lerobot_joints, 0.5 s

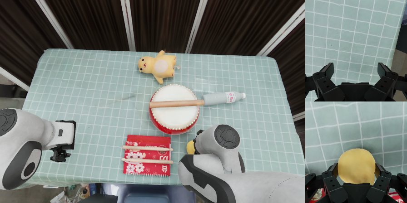R joints -2 5 9 -162 -1 167 60, 358 -198 48, 0 1 -100, -99 12 1, 69. L joints -13 -26 33 -168 24 143 32, 314 331 150, 0 0 -100, -98 -19 0, 85. Camera 262 -3 827, 36 3 -93, 11 -99 1
{"right_j1.pos": -1.8, "right_j2.pos": 5.2, "right_j3.pos": 9.3, "right_j4.pos": -162.4, "right_j5.pos": -1.1, "right_j6.pos": 167.3, "right_j7.pos": 60.3, "right_grip.pos": 81, "left_j1.pos": -12.9, "left_j2.pos": -26.3, "left_j3.pos": 32.9, "left_j4.pos": -167.9, "left_j5.pos": 23.7, "left_j6.pos": 142.8, "left_j7.pos": 32.2, "left_grip.pos": 100}

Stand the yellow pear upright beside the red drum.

{"right_j1.pos": -0.5, "right_j2.pos": 5.8, "right_j3.pos": 8.0, "right_j4.pos": -161.3, "right_j5.pos": -3.7, "right_j6.pos": 167.3, "right_j7.pos": 63.2, "right_grip.pos": 99, "left_j1.pos": -12.9, "left_j2.pos": -26.3, "left_j3.pos": 32.9, "left_j4.pos": -167.9, "left_j5.pos": 23.7, "left_j6.pos": 142.8, "left_j7.pos": 32.2, "left_grip.pos": 100}
